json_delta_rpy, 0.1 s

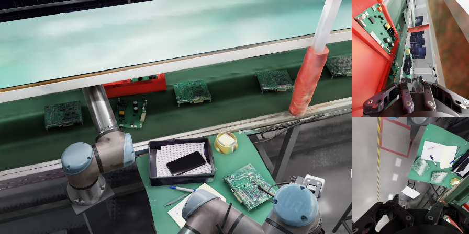R 368 -366 416, 48 3 -88, -1 100 2, 88. L 314 792 197, 14 -97 -20, 1 -20 98, 38. Camera -145 -543 1292, 37 56 -74, 84 -55 0

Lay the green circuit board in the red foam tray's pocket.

{"left": {"position": {"x": -4.5, "y": 1.0, "z": -3.6}, "rotation": {"roll": 0.7, "pitch": -0.2, "yaw": 0.0}, "grip": 0.43}}
